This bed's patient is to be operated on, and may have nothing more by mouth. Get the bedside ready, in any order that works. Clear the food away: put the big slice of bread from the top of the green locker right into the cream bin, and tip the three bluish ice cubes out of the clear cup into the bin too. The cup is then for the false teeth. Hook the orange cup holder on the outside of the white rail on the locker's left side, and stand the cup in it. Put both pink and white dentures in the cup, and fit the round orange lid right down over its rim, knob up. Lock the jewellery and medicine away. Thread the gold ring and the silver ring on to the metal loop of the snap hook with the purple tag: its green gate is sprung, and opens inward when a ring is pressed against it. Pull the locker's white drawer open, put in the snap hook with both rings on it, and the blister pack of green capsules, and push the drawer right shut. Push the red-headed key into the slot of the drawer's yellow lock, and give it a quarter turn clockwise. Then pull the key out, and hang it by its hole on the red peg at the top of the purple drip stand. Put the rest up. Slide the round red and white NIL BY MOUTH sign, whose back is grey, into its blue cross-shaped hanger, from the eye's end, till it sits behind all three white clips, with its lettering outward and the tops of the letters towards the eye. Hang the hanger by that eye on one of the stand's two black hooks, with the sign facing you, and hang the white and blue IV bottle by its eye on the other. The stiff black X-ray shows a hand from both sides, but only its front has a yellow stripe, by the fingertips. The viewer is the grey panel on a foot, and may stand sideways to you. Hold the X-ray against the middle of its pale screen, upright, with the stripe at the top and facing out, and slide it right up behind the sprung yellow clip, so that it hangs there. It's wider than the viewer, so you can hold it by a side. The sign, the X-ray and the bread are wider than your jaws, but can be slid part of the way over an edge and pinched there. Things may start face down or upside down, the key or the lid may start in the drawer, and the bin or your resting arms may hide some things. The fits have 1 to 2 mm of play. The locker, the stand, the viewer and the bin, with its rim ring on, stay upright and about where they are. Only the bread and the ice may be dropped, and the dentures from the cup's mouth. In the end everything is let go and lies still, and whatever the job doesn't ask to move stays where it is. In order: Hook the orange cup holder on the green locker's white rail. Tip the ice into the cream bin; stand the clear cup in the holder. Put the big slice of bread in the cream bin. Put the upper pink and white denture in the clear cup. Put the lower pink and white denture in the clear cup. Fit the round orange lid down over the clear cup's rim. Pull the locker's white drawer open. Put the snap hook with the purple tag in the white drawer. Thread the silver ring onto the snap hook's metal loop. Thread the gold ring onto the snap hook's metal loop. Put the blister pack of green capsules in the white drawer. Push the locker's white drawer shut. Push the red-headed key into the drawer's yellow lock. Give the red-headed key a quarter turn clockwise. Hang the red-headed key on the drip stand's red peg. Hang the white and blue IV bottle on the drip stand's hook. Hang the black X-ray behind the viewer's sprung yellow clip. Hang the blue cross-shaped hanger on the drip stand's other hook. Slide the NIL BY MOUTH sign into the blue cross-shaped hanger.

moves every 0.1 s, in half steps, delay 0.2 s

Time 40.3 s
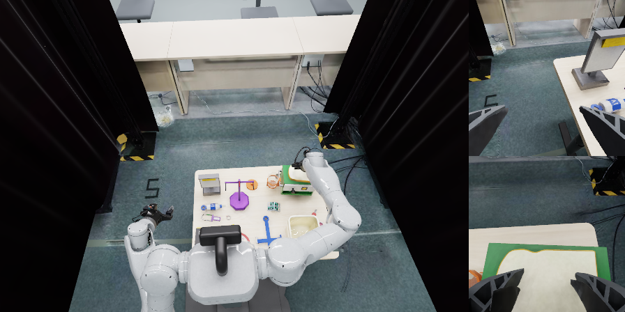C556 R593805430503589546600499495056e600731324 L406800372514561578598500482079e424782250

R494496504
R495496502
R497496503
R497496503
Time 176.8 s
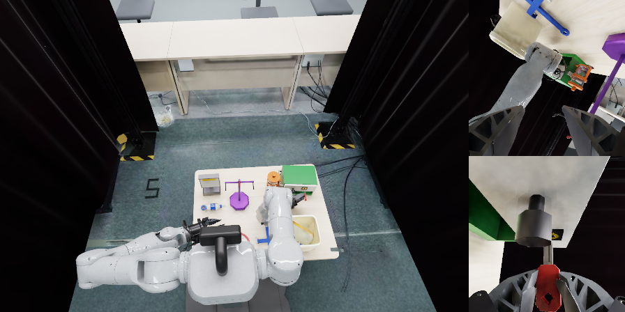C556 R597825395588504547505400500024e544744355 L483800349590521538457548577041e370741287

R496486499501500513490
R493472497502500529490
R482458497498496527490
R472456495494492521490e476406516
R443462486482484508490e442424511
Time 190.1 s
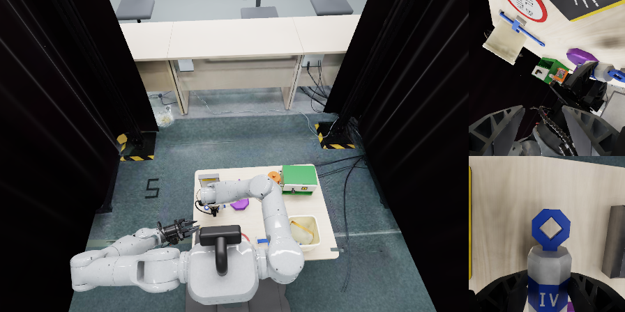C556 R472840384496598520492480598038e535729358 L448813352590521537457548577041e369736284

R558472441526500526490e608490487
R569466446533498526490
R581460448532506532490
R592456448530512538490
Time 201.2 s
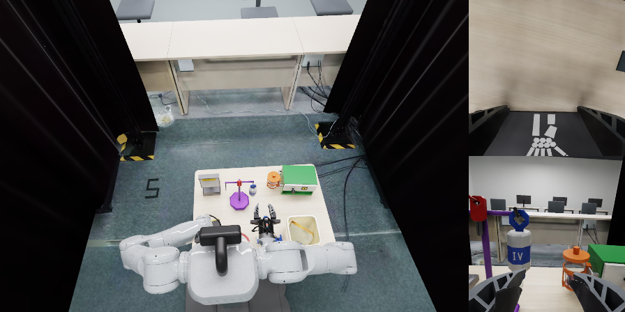C556 R535804374499509600600499501052e601755298 L462855340500600500405500470074e393769307

L500500532502478501500
L501500530502478501500
L502500529500478500500
L499500530500478500500
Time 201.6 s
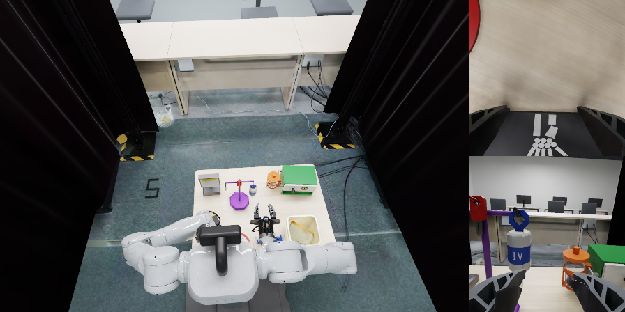C556 R535804374499509600600499501052e601755298 L463855345500600500411500455074e395769311

L496500531500476500500e505492521
L495500530500476500500e502488522
L492500531502480501500
L495500528500480500500
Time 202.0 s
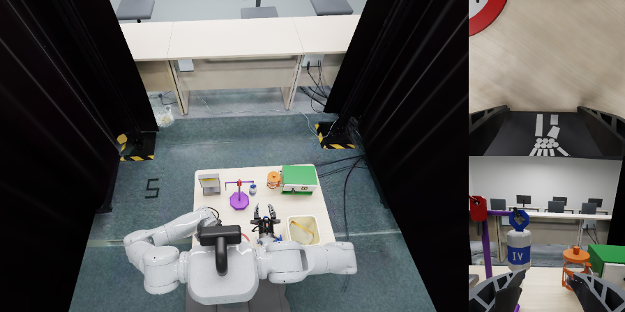C556 R535804374499509600600499501052e601755298 L462855351500600499420500440074e396769313

L493500528500478500500
L491500529502476501500
L492500527500476500500e500490515
L492500525500478500500e501488520
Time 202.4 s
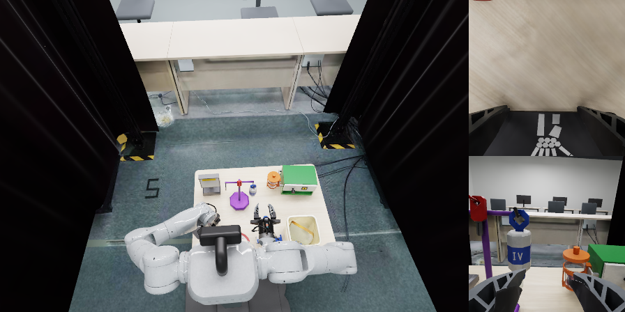C556 R535804374499509600600499501052e601755298 L461855357500600500430500428074e397768315

L485500528502478501500
L487500523500478500500
L486500525500478500500
L489500523500478500500
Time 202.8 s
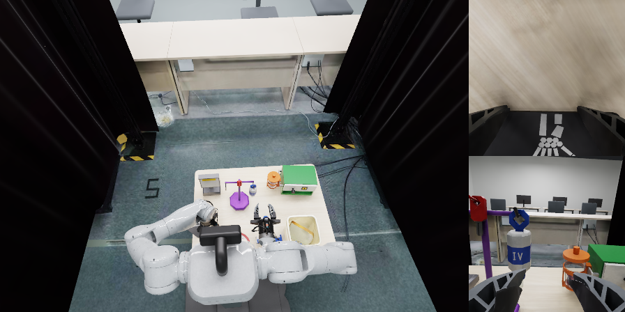C556 R535804374499509600600499501052e601755298 L458855363500600500446500416074e397767317

L489500522500480500500e500492511
L490500520500482500500e499490513
L492500514502490501500
L499502504
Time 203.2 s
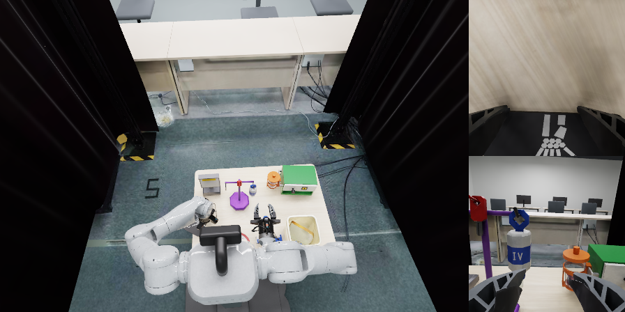C556 R535804374499509600600499501052e601755298 L455855367500600500459500409074e397767318

hold
hold
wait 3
L500476494498500499466
L500454489498500499466
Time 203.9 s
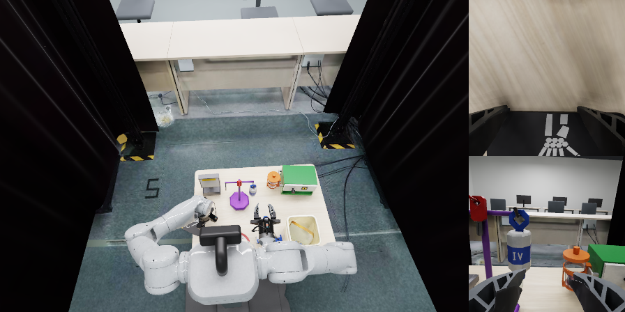C556 R535804374499509600600499501052e601755298 L455855368500600500460500408074e397766318

L491454490494486493480
L484466487487474489500
L471478482480460486500e468480483
L466482476473448481500e466480476
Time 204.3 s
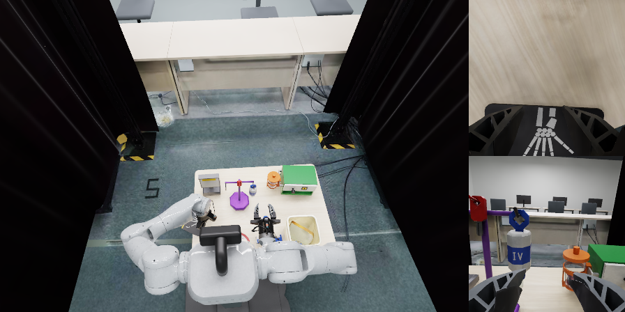C556 R535804374499509600600499501052e601755298 L454847364505600494469496405041e393763316

L455484478471444482500
L458486477471444480500
L459488473471444480500
L456488474471442480500
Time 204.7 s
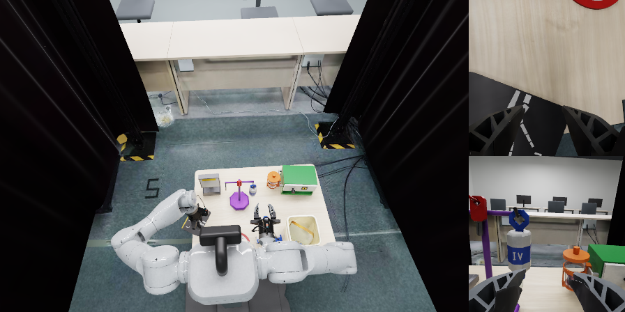C556 R535804374499509600600499501052e601755298 L448844358526594478505476403041e387761310

L458488475469442479500
L456490474469444479500
L457490472469444479500e473480453
L457490472469444481500e474478451
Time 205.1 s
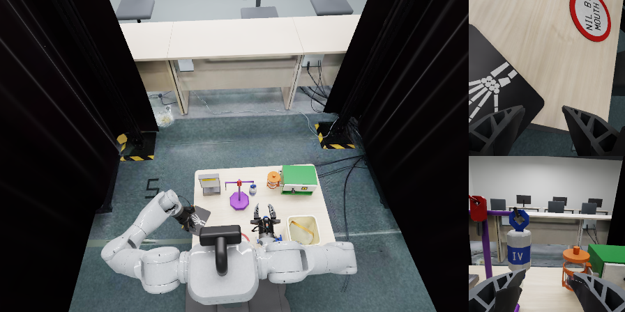C556 R535804374499509600600499501052e601755298 L441841353548584474534455417041e382759301

L453496477470444484500
L457500483469444481500
L456514491469446481500
L456522502471446480500
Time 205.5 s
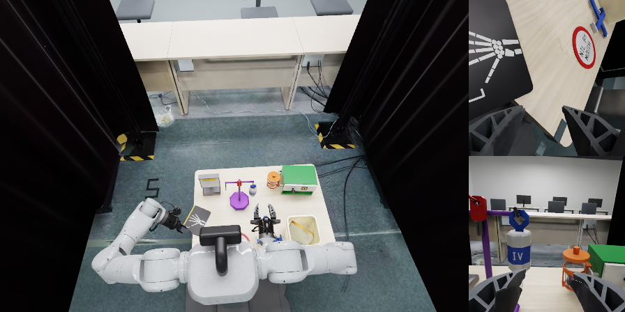C556 R535804374499509600600499501052e601755298 L433838348572567482554430454041e378757291

L460540521473448481500
L463552535474452483500
L478550539479462487500
L489544534485470490500
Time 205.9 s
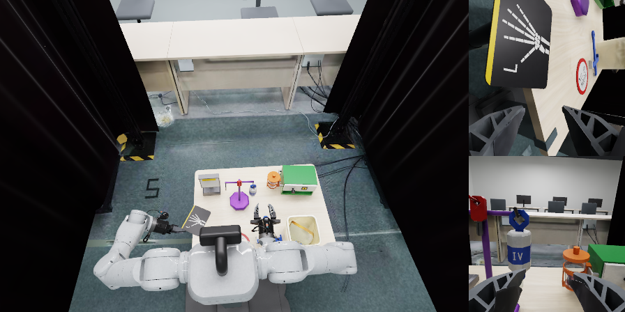C556 R535804374499509600600499501052e601755298 L425845351584554500554416490041e381762289

L516536524492482493500e523522529
L533534513495492496500e518516520
L539526505
L536520506
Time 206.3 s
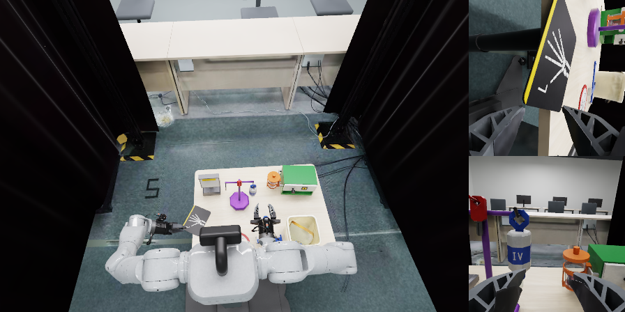C556 R535804374499509600600499501052e601755298 L426854356586550508550413505041e387768294

L522510504
L509502504
hold
hold
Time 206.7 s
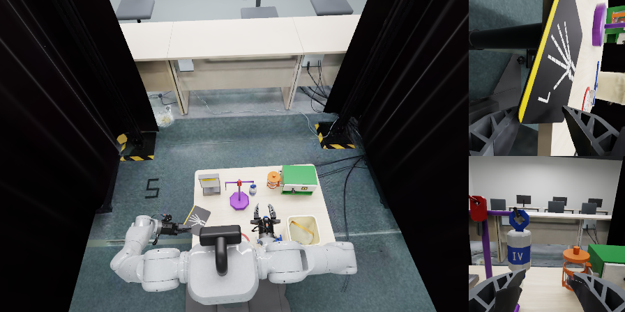C556 R535804374499509600600499501052e601755298 L431856356586550508550413505041e389770295

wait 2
L501498503502500501460
L500500500502500501460
L501500498500500500475
L496508494499502504481
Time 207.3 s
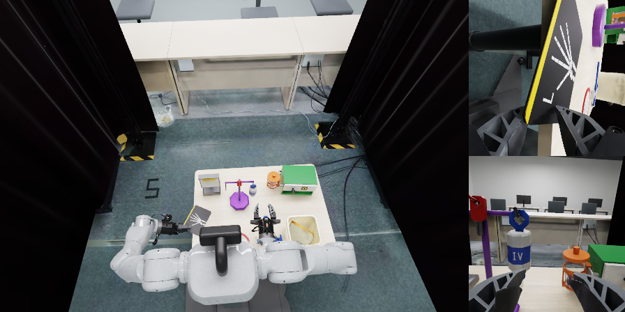C556 R535804374499509600600499501052e601755298 L432855357587549509548413504020e389770295

L496508494499502504481
L494508493499502504481
L494508493
L495510491
L495510491
L495510491
L495510491
L495510491
L495510491
L495510491
L495510491
L495510491
L495510491
L495510491
L495510491
L495486491
L495460491
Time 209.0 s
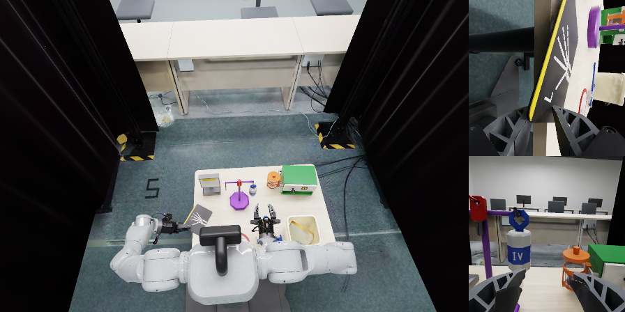C556 R535804374499509600600499501052e601755298 L432855358587548509548413504019e388769294

L494440493499500502485
L495434491499502504491
L499440502505508504495
L505448515513514505500e473462509
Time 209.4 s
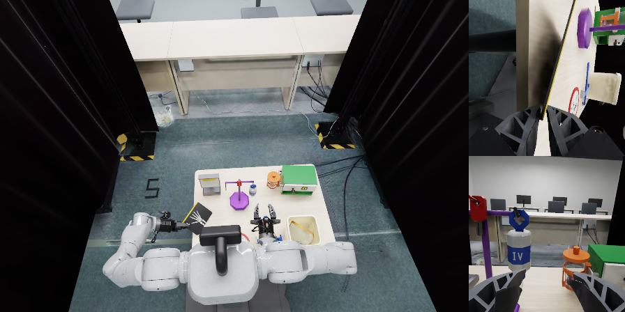C556 R535804374499509600600499501052e601755298 L431844357586550508550413505005e384765290

L509466536523526511500e483470538
L515478549534538518500
L522478565540544518500
L521478571542546519498
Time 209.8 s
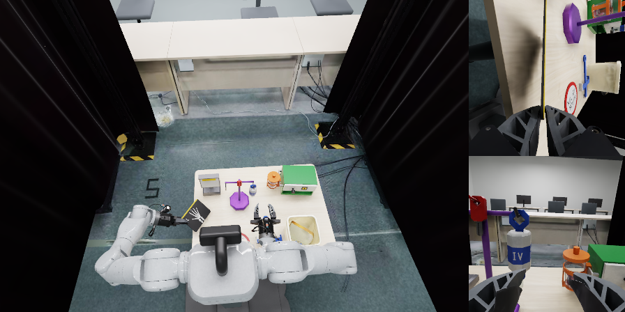C556 R535804374499509600600499501052e601755298 L433837363583556501556419481003e381760294

L523478573545546518498
L523478573545546518498
L521480571542546519498
L521478571542546519498
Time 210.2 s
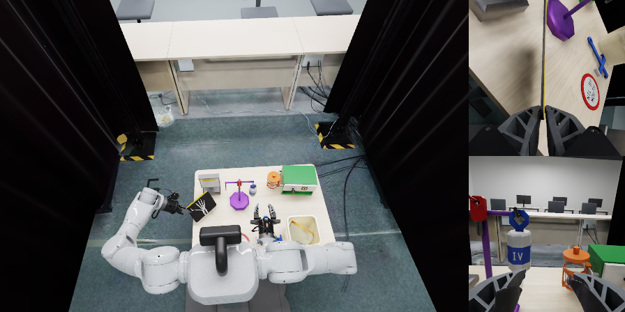C556 R535804374499509600600499501052e601755298 L437833377573568494552440439003e384758308

L521480571544546520498
L521480571544546520498
L522480569541546521498
L520480568541544521498
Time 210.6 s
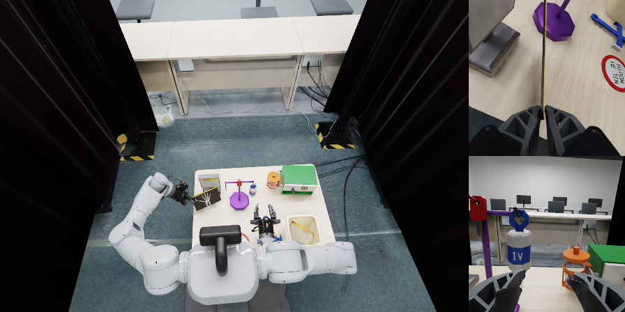C556 R535804374499509600600499501052e601755298 L440830390562579495535467412003e388756318

L516482562533536515498
L513488555525528512498
L505494547514516508498
L501496541506506502498
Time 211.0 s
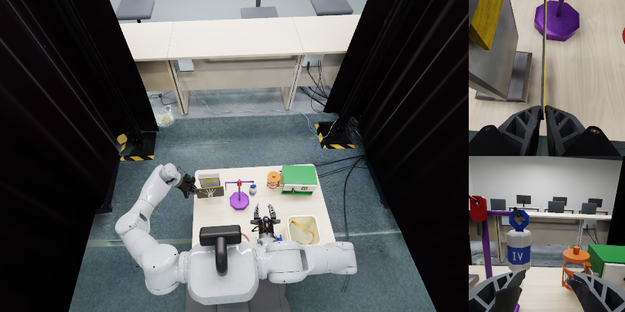C556 R535804374499509600600499501052e601755298 L444827404549587502507498400003e394753328

L497500525
L497500507
hold
hold
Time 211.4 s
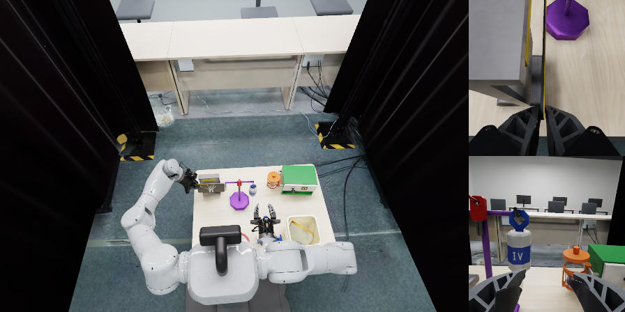C556 R535804374499509600600499501052e601755298 L444826410549587503505500400003e398752332

hold
L497500512499500497498
L496500522
L495498528500498496498
L495498528500498494498
L498490516
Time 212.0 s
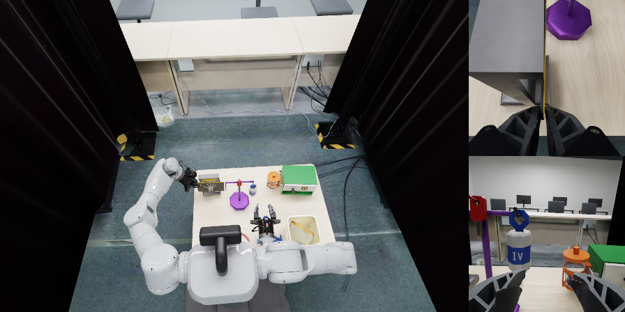C556 R535804374499509600600499501052e601755298 L444826413550586502504500400003e401751335

L500482506
L500478504501500496498
L499478504
L499478504502500494498
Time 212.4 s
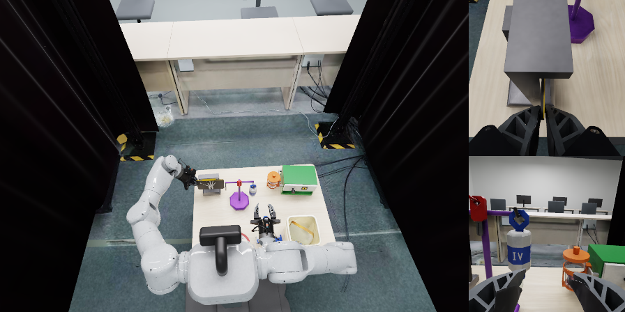C556 R535804374499509600600499501052e601755298 L444824415552585502505499400003e402750336

L501476503501500492498
L499478502500500494498e489484500
L499480504e488482502
L495486502
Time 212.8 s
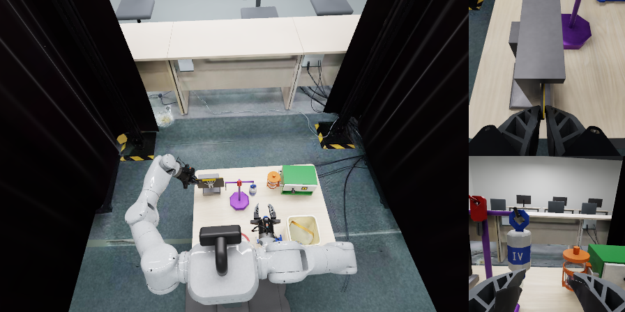C556 R535804374499509600600499501052e601755298 L444820415556583502505499400003e401749336

L499486502
L499486502
L501486503
L501490503
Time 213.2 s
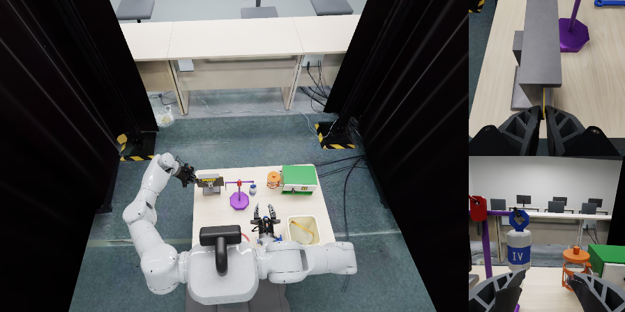C556 R535804374499509600600499501052e601755298 L443818415555583502504500400003e400747336

L501492503
L501494503
L501494503
L501494503
L501494503
L501494503
L501494503
L501494503
L501496503
L501496503
L501496503
L501496503
L501496503
L501496503
L502496501
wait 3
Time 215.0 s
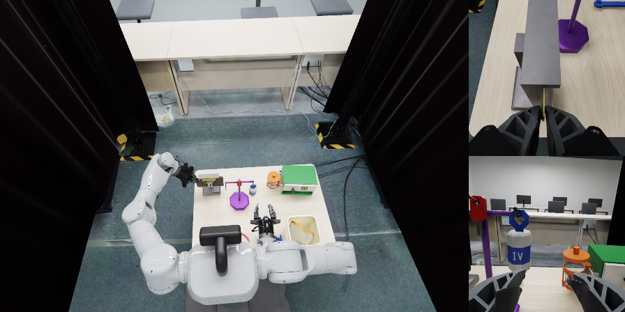C556 R535804374499509600600499501052e601755298 L443817415555583502504500400003e399747336

hold
L502498501501500498514
L499498502501500498512
L496508499499500502507
L495518491
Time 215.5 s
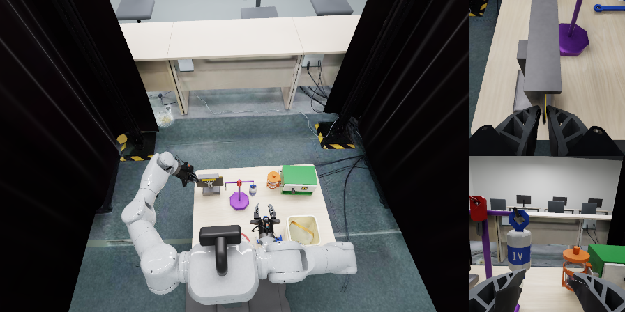C556 R535804374499509600600499501052e601755298 L444814416558582504504501400014e399746336

L496520490
L500500500500500500500
hold
L496506499
L495512496
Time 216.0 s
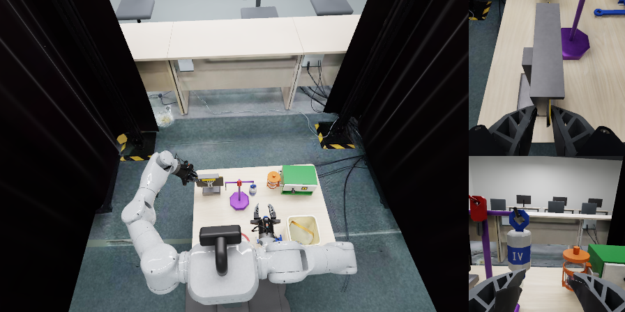C556 R535804374499509600600499501052e601755298 L445813417559581504504502400014e399746336

L495512496
L495512496
R503516486492498499490 L478506491
R507530472486498499490 L460500486
R514556449472498495494 L439490485498500506500
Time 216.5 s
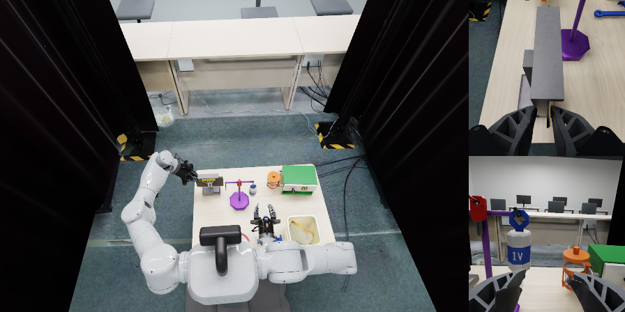C556 R535805374498510599600499502048e601754298 L444813416558581504504502400014e398745336

R517576436461496495500 L432482488498500506500
R521590431452496496500e519470473 L421490492497500523500
R525598430445498498500e518468477 L415502492495500539500
R528594436446498500500 L441504492496502533500
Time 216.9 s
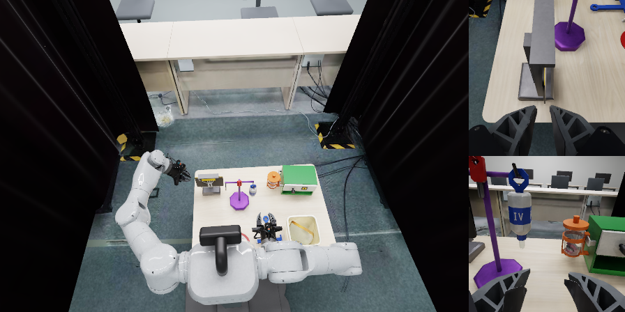C556 R537820362497537593600498505042e603750296 L429809415552585504505502400014e394742334

R525586443449498499500 L457506494497500525500
R521568457460498497500 L475508492497500514500e493478502
R514552469468498498500 L490508492498500506500e493480502
R514538480477500499500 L490510494
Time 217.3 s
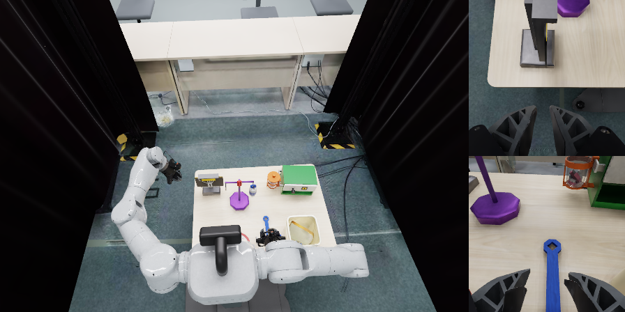C556 R542839349495568573600500506042e606745294 L421808414538592503504501400014e392738334

R512522492487500499500 L494510493
R508510497 L498508495
R506502502 L498508495
R503500503 L498508495
